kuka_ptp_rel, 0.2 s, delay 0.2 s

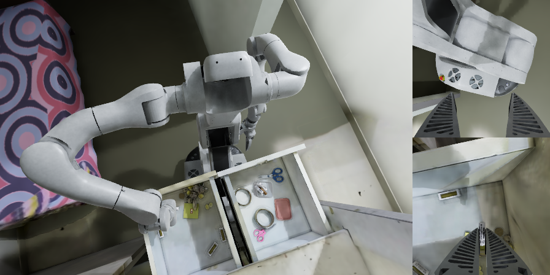R joints 53 -66 -152 -138 -141 54 -43, 117 -274 86, 3 1 -100, -100 3 -3, 12. L joints 155 -4 -4 -111 72 -6 -22, -214 184 -268, 37 -15 -92, -90 -31 -31, 119. Base. Camera 20 -102 1055, -23 3 -97, 14 99 0

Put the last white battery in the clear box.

R: PTP_REL {A1 -2.18, A2 3.76, A3 11.41, A4 0.68, A5 14.48, A6 6.89, A7 5.10}
R: GRIP(0.0)
